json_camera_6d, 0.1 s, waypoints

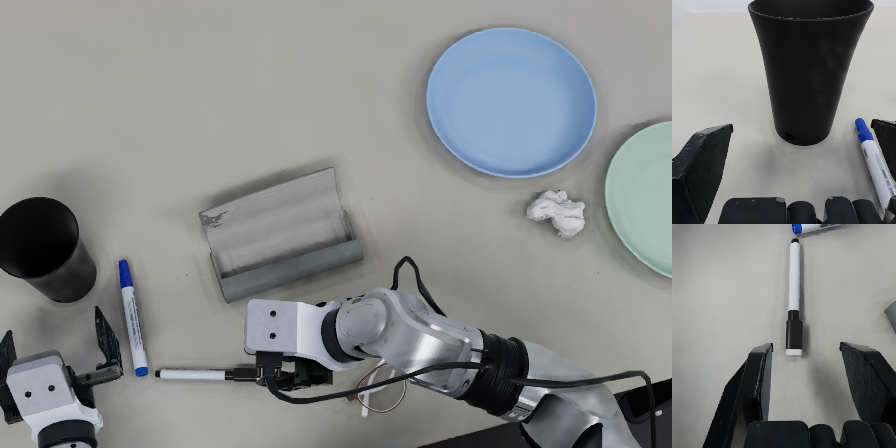R -70 133 899, -68 29 68, -1 -93 38, 40. L -276 103 892, -27 -78 56, 96 -26 10, 83. Camera 939, 0 -37 -93
{"right": {"position": [-0.070, 0.133, 0.899], "rotation": [-0.734, -0.248, -0.632, -0.014, -0.925, 0.379], "gripper": 0.040}, "left": {"position": [-0.276, 0.103, 0.892], "rotation": [-0.067, -0.566, -0.822, 0.961, -0.258, 0.100], "gripper": 0.083}}

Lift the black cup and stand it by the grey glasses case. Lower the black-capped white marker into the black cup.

{"right": {"position": [-0.086, 0.151, 0.925], "rotation": [-0.729, -0.257, -0.634, 0.000, -0.927, 0.375], "gripper": 0.040}, "left": {"position": [-0.283, 0.061, 0.915], "rotation": [-0.067, -0.565, -0.823, 0.960, -0.261, 0.101], "gripper": 0.083}}
